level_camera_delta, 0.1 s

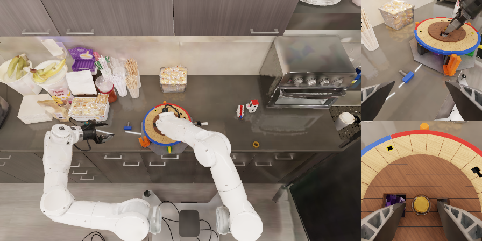R -88 1139 667, -8 86 50, 99 0 16, 44. L -394 1060 581, 62 61 49, 61 0 -79, 77. Camera 1234, 0 86 51, 100 1 0

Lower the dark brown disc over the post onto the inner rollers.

R499499501500501500456 L500500500500500500501
